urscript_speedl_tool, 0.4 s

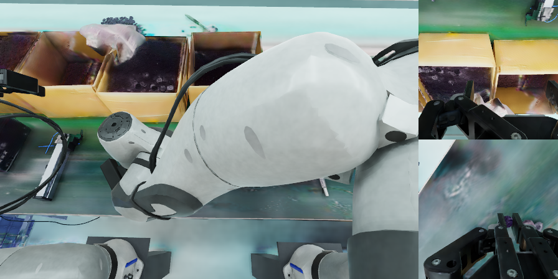R -176 656 195, 0 100 0, -59 0 81, 14. L -406 333 291, 1 89 46, -100 1 0, 88. Camera 713, 0 89 47, 100 0 0

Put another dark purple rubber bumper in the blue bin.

speedl(in_tool([-0.018, 0.005, -0.002, 0.00, 0.00, 0.00]), a=5) # right
rq_move(254) # right
speedl(in_tool([0.000, 0.000, 0.000, 0.00, 0.00, 0.00]), a=5) # left
rq_move(0) # left
